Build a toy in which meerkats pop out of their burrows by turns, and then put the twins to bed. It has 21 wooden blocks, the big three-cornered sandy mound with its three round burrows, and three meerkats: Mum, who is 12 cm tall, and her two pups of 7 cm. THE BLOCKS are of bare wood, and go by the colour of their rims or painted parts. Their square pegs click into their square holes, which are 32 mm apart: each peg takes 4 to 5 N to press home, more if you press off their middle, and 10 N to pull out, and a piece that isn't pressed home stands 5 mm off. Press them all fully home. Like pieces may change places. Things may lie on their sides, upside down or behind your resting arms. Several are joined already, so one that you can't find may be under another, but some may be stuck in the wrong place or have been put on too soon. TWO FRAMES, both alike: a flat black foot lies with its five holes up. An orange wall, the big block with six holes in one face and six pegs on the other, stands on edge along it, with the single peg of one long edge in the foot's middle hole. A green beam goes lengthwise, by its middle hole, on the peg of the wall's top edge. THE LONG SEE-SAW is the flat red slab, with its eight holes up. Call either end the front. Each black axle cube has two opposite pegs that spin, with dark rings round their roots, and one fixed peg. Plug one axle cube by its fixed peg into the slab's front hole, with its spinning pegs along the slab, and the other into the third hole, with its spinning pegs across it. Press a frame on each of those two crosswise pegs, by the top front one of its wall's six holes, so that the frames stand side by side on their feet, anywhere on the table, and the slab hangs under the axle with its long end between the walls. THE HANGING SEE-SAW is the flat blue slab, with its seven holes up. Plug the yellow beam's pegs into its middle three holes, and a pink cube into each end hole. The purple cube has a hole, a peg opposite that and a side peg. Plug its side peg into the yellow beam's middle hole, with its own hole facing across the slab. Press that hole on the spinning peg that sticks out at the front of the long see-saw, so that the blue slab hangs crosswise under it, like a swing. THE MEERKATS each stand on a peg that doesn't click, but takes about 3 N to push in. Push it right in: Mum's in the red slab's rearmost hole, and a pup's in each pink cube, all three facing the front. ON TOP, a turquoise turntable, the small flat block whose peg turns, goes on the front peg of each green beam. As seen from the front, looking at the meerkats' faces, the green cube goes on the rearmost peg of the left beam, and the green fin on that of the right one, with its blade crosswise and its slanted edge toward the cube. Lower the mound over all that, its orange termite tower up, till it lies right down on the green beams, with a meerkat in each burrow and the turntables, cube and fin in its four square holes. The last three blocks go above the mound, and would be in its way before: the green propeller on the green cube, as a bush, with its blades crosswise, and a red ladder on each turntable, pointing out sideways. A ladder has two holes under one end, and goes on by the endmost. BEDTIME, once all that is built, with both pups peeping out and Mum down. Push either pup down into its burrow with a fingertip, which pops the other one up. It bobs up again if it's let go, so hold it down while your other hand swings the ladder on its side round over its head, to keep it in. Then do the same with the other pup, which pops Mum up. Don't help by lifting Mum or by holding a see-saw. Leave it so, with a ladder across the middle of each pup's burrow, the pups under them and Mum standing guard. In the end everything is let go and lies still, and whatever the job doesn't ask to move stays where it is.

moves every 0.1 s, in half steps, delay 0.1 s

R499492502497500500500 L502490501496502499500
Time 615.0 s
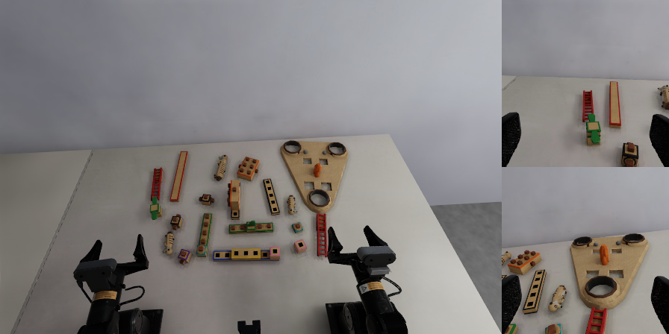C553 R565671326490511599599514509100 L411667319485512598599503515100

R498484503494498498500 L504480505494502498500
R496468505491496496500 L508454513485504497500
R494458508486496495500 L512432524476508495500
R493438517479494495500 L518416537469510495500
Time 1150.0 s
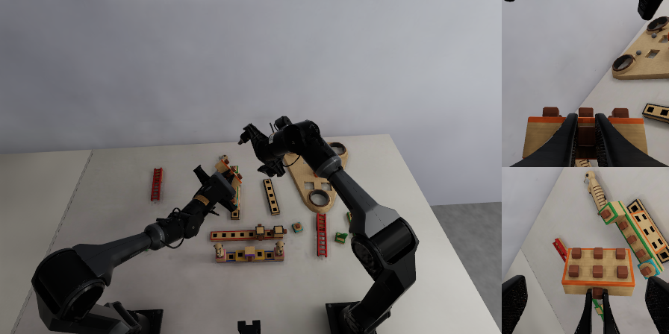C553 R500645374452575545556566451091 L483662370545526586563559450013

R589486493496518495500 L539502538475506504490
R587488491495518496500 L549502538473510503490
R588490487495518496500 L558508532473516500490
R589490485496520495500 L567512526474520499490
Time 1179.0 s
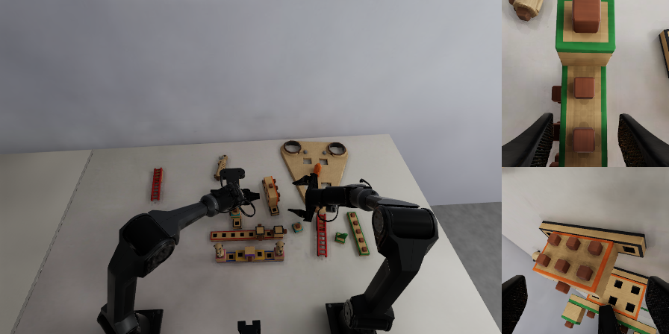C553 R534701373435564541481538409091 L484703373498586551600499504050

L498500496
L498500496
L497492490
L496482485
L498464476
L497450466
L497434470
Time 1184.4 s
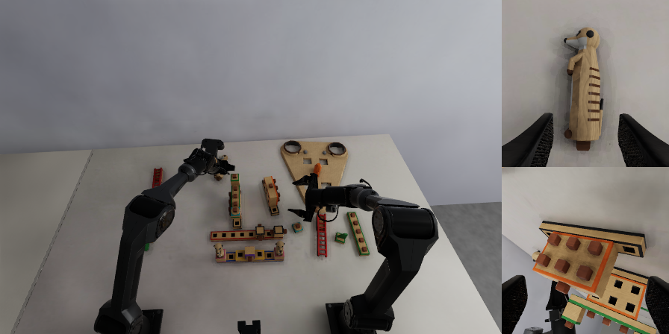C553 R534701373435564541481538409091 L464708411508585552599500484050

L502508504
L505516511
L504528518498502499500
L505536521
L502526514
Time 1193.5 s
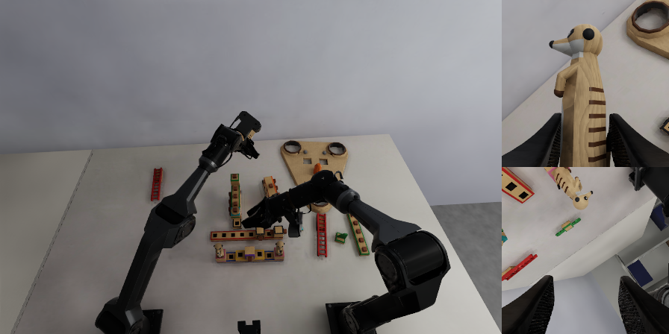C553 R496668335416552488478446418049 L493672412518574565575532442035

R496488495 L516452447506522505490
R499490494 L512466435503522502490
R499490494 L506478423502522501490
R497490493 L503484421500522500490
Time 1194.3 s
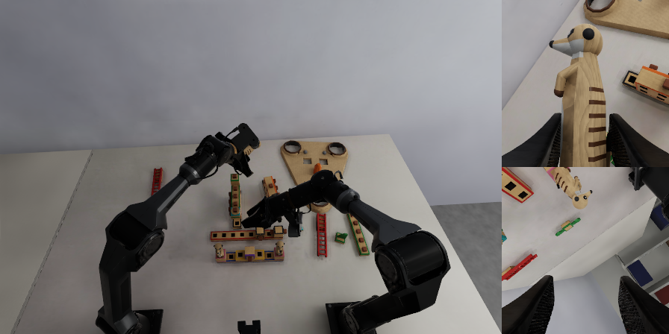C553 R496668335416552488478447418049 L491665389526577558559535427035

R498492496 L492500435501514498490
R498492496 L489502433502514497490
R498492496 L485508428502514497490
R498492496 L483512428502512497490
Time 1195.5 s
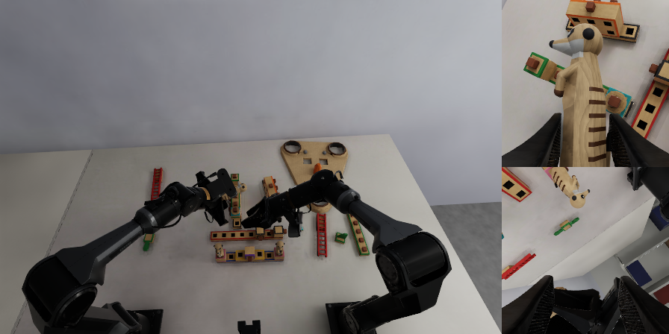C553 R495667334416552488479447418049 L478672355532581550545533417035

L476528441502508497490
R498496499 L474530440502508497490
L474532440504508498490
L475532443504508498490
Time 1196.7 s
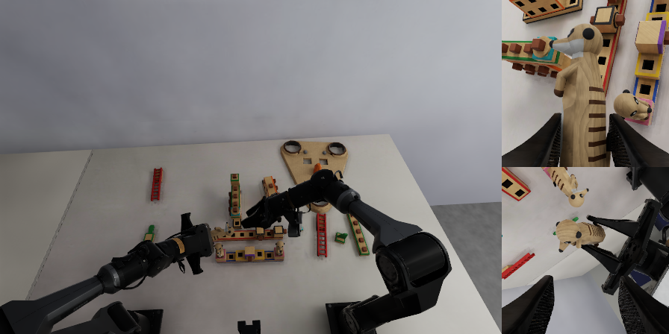C553 R495667334416552488479447418049 L468686330544572553522549415035

L548464519543528494490
L547466517542528496490
L543470512538526498490
L533480509528520498490
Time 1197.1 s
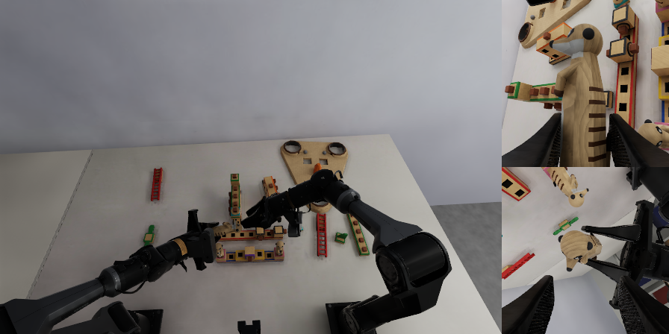C553 R495667334415552488479447418049 L474680332555558560510567426035

L530482507526516499490
L528484503521514498490
L525486503521514498490
L524488505518512496490
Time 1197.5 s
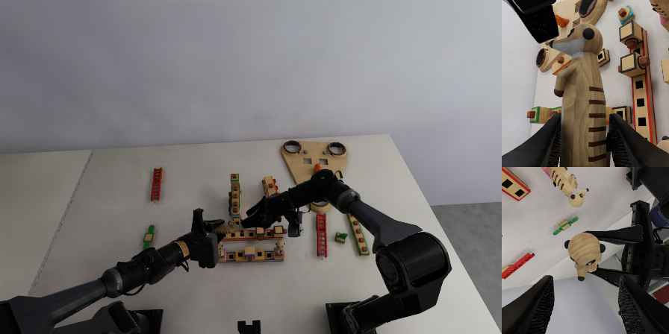C553 R495667334416552488479447418049 L478677332561549562503577436035

L519492504512508497490
L518492503511508498490
L519490501514508498490
L520490502514510498490
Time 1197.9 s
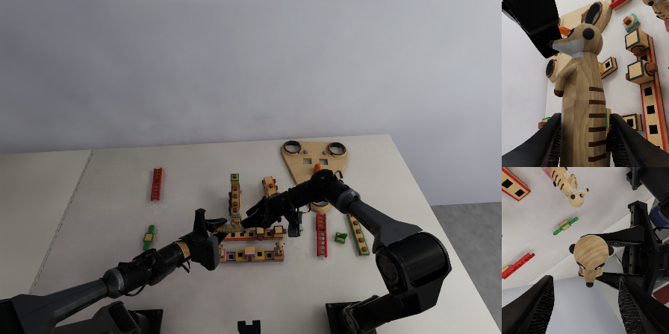C553 R495667334416552488479447418049 L480675332564544562501581441035

L518492503511508498490
L512496504505504496490
L510500503
L508502503
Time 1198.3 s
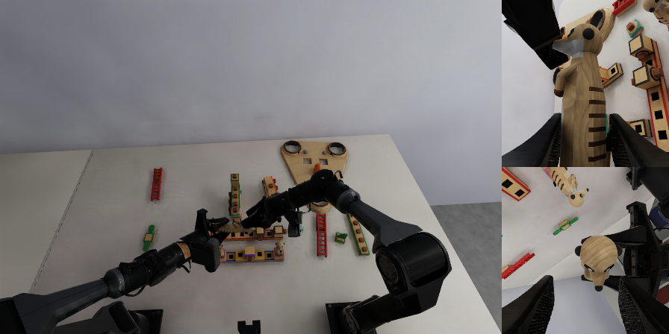C553 R495667334416552488479447418049 L481674332567541562499584446035

L506502505
L508502506
L508500506
L508500506
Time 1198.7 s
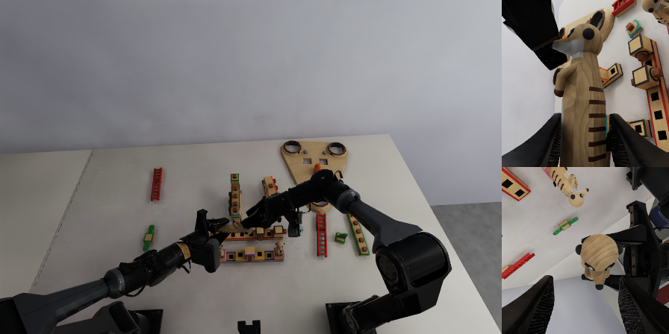C553 R495667334416552488479447418049 L481674332567541562499584446035

L506500505
L506500505
L508500506
L508500506
L506500505
R500498497 L506500505
R499496494503498500500 L508500506
R498494489 L506500505
R496492485504500498500 L506500505
R498494489 L508500506
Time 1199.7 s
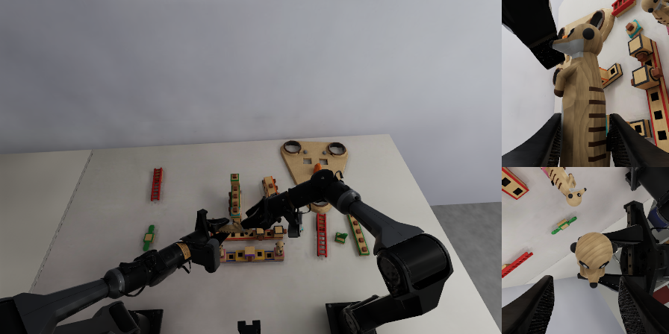C553 R495666334416552488480448417049 L481674332567541562498584446035

R499502494 L508500506
R500508503 L506500505
R500510503 L506500505
R493514503 L508500506
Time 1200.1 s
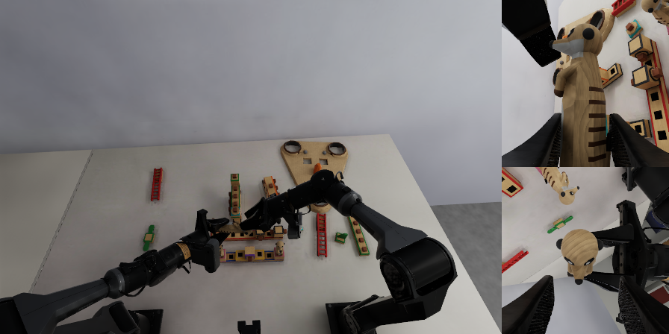C553 R494664332416552488481449416049 L481674332567541562498584446035

R486518502 L508500506
R476526502 L506500505
R466532503 L506500505
R474528506 L506500505
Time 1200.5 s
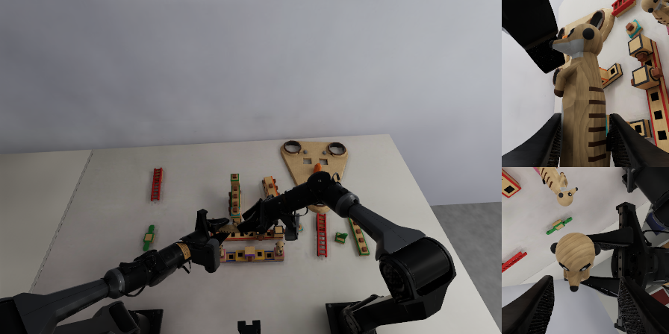C553 R492665331416553488481450416049 L481674332567541562498584446035

R477528505 L508500506
R477528505 L508500506
R477528505 L506500505
R483524507 L506500505
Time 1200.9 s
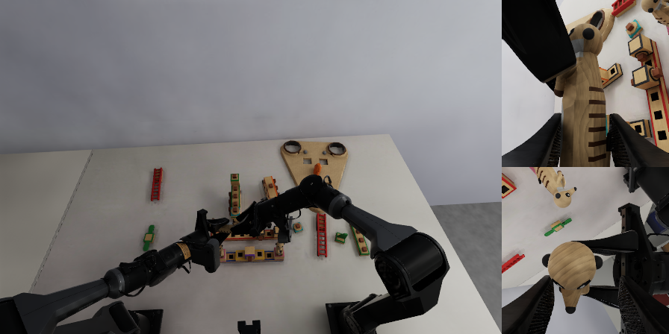C553 R488668330416553488481450416049 L481674332567541562498584446035

R485524507 L508500506
R485524507 L508500506
R484524506 L506500505
R488522506 L506500505
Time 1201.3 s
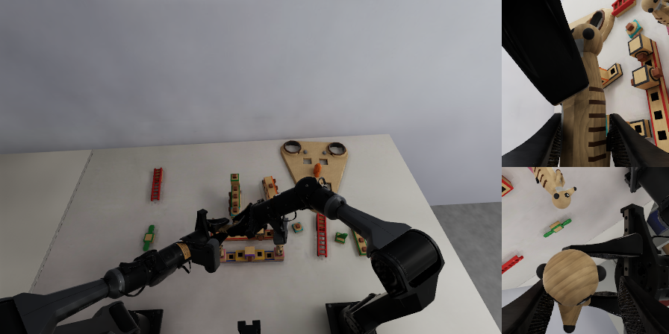C553 R485669330416553488481450416049 L481674332567541562498584446035

R488520506 L508500506
R488522506 L508500506
R491520506 L506500505
R495518506 L506500505
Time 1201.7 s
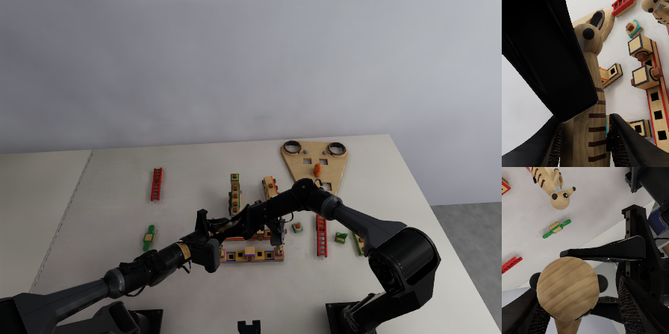C553 R483670329416553488481450416049 L481674332567541562498584446035

R500516507 L508500506
R500516507 L508500506
R500516507 L506500505
R500516507 L506500505
R500516507 L508500506
R500516507 L508500506
R500512507 L506500505
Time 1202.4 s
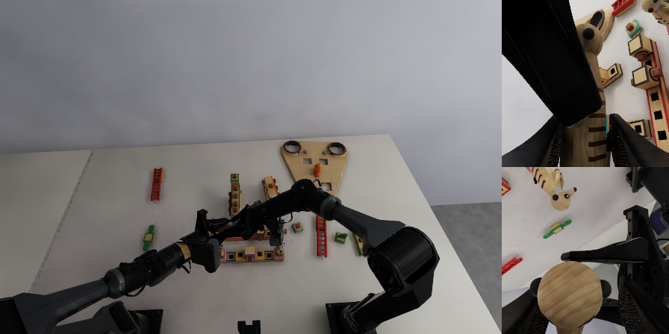C553 R483671330416553488480450416049 L481674332567541562498584446035

R499506504 L506500505
L508500506
L506500505
L506500505
R500502500500500500460 L508500506
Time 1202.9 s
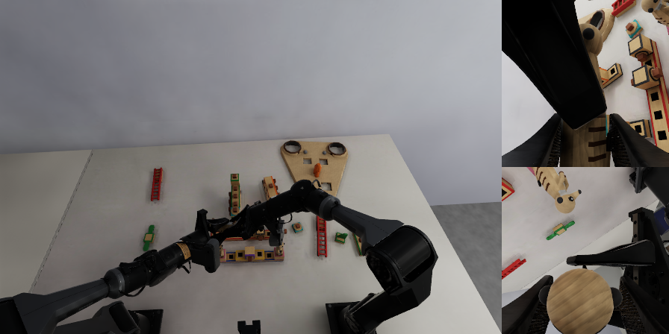C553 R483672330416553489479449416049 L481674332567541562498584446035

R500502500500500500460 L508500506
R500502500500500500467 L506500505
R500500497500498500471 L506500505
R500500497500498500471 L508500506
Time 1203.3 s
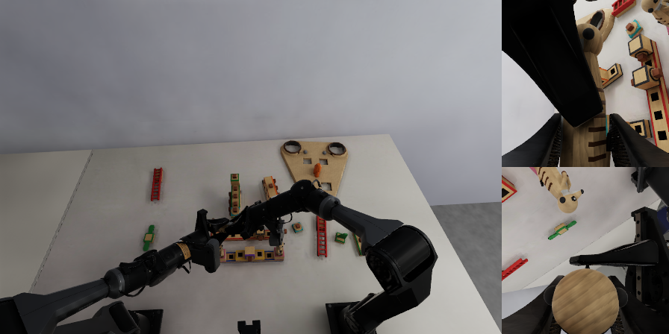C553 R483672331416553489478449416030 L481674332567541562498584446035

R500498497500498500471 L506500505
L506500505
L506500505
L506500505
L506500505
L506500505
L506500505
R498498496 L506498505
R498498496 L505498504
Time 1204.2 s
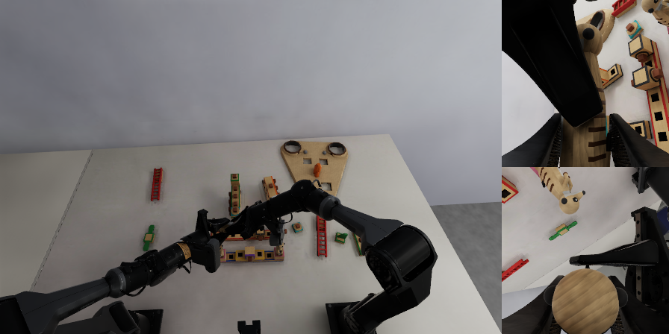C553 R483673331416554490478450416030 L482675332567541562499584446035

R496498495 L503498502
R496496495 L503498502
R496496495 L503498502
R496498495 L503498502
R496496495 L503496502
R496496495 L503498502
R498496496 L503498502
R496496495 L503498502
R496498495 L503498502
R496496495 L503496502501498498516
R496496495 L503498502501498498516
R496496495 L503498502500500500513
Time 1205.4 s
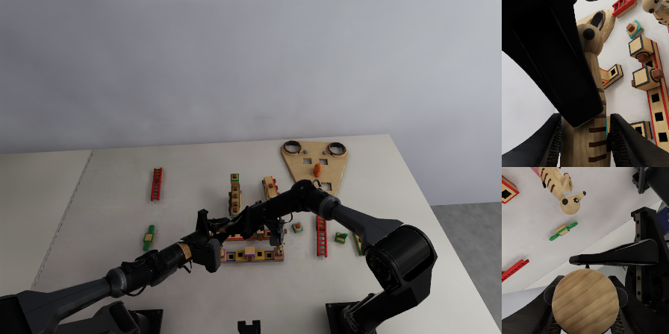C553 R483673331416554489478450416030 L482675332567541562499584446036

R498496499
R500494500 L500504500
R500494500 L498506499
R500496500 L498506499
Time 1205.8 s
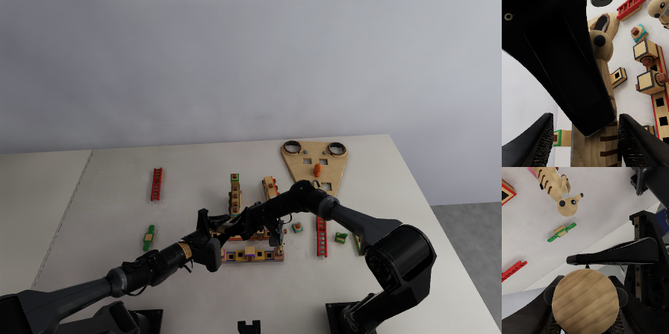C553 R483673330417554489479449416030 L483673332568539562501585447049

R500494500 L497506500
R500494500 L497506500
R500494500 L497506500
R500494500 L497506500
R500494500 L497506500
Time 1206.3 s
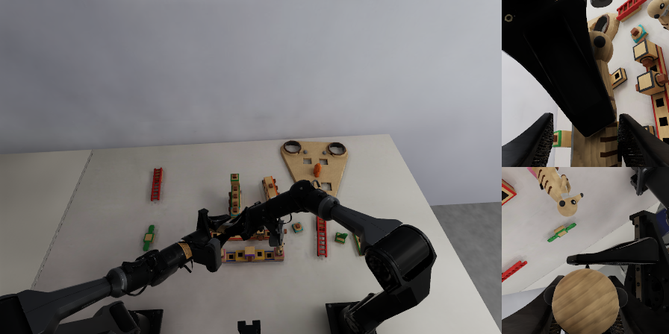C553 R483673330417554489479449416030 L483673332568538562501585447049

R500494500 L497508500
R500496500 L490504493
R500496500 L483498486
R500496500 L471492475
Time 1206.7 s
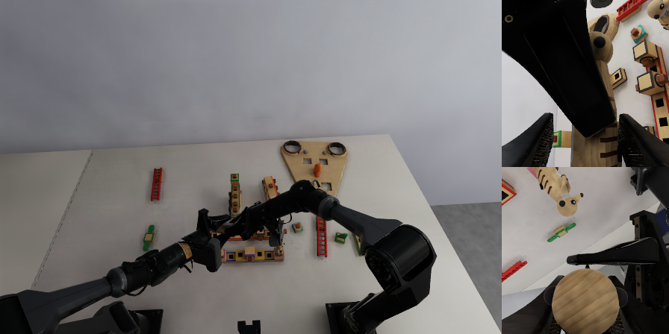C553 R483673330417554489479449416030 L483673332568539562501585447049

L461488465
L457478467499498502500
L457472474500496500500
L461466492503492500500
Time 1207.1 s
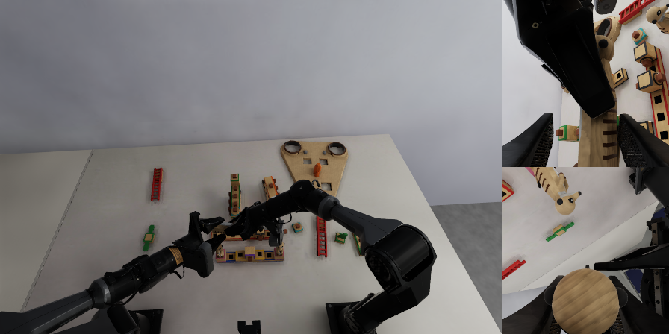C553 R483673330416553488479449416030 L478668328569536563502585448050

L465458504504490498500
L470446518508488496500
L473432527511486491500
L463432535510482493500
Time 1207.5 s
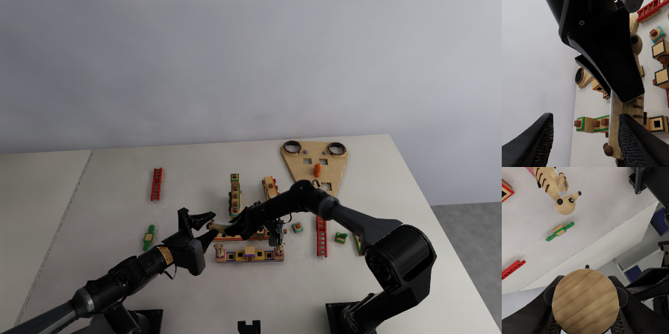C553 R483673330416553488479449416030 L474660329567531567508587452050

L452436539509476494500
L449448537505476496500
R499482502504498501490 L438460539501472498500
R499464502508496503490 L429470540497468500500
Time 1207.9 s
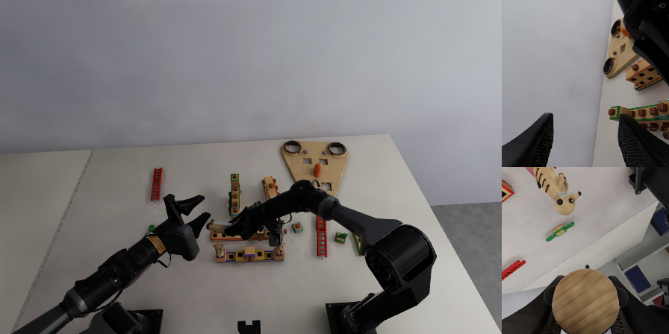C553 R483673330416553488479449416030 L469650335562523575517589459050

R498448503510494503490 L424476541494466501500
R497440500516490502490 L418478535494466501500
R498440499520486502490 L413476531494466498500
R500444497523484502490 L414476527494466498500
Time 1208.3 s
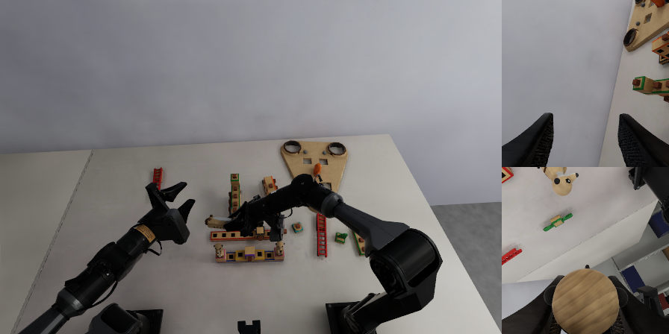C553 R483665331416554489482455412030 L456644342546522586525589463050

R498462499524482500490 L413476521494466498500
R497478498526480499490 L411476517494466498500
R496490499528480498490 L412476513494466498500
R494498501528478498490 L412476506494466498500
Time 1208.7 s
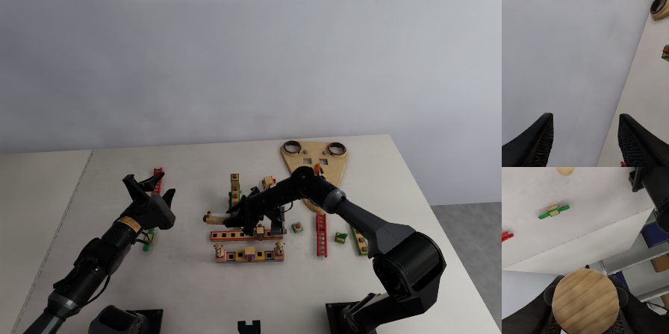C553 R483660331417555489490467406030 L443639347529523593534588468050

R495502504530478499490 L411476500492466497500
R495506504528478498490 L411476497492468497500
R492510504528478498490 L408480491492466497500
R491512506530478497490 L408484483492468497500
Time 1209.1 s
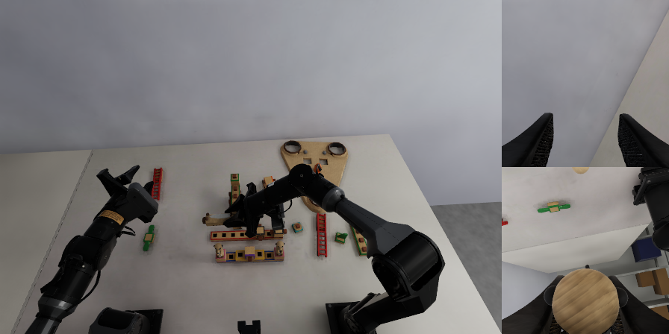C553 R482659331419558489501482402030 L429634349512524596542587474050

R491512506527480497490 L421490480494470495500
R493514507531476498490 L432508478495474496500
R491514509536472498490 L438526477498476496500
R490514510540470499490 L468538479492488501500
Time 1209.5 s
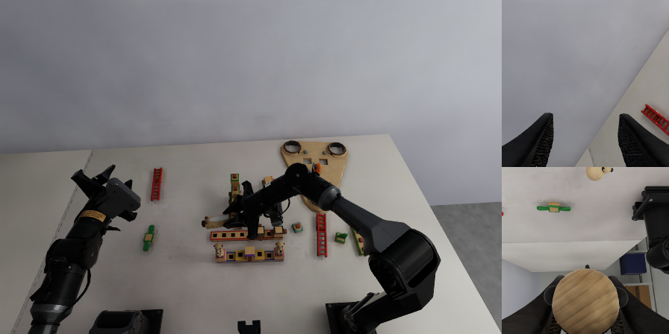C553 R482661331421561488513497401030 L416632347496524597548585481050

R490514510541468498490 L501544481484502508500
R490516510541468498490 L531548481478514516500
R491516513541468498490 L545560475471520523500
R489516512538466498490 L547570469467524528500
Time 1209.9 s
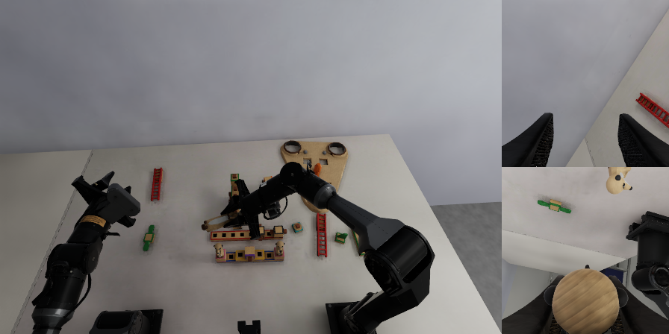C553 R481663331424564488528516405030 L415636345495528596547585478050

R488514513540466499490 L543572464466524530500
R489514512540466499490 L538570461467524533500
R489514512540466499490 L535568458468522534500
R491514513538466498490 L526564457470522538500
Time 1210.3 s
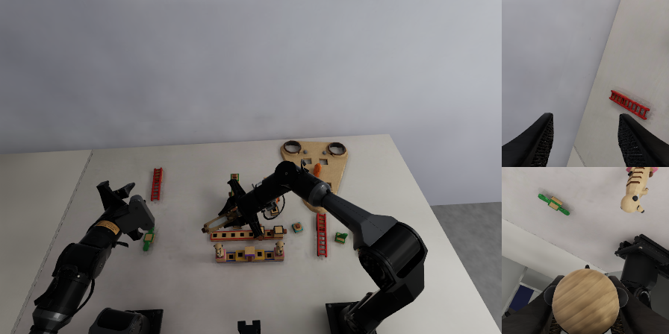C553 R480665332426567488544534417030 L424644342505542591529586459050

R489514515540466496490 L518562454472520539500
R488512513541464498490 L514562456474520540500
R488512513540464499490 L512562459474520540500
R489512512537464500490 L511562464476518537500
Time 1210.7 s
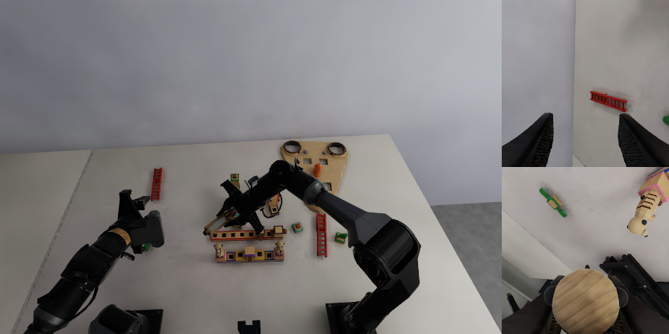C553 R478667333429570489559549435030 L431653336508555583505583445050

R489512512533468499490 L509560470478516534500
R490510510528474498490 L506552475482512529500
R491508509523480499490 L503548482483510527500
R493506510518484498490 L501542486485506524500
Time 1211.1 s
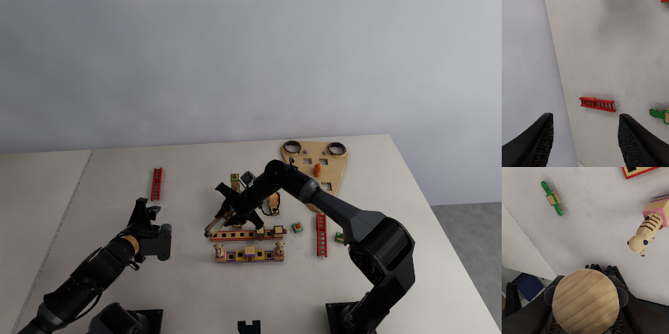C553 R477668334432572489569558458030 L436660332509563577483577438050

R493504510516486499490 L498538486488504521500
R493504510514488501490 L494534488490502517500
R493504510513488499490 L493532490490502517500
R493504510513490499490 L493530490490502517500
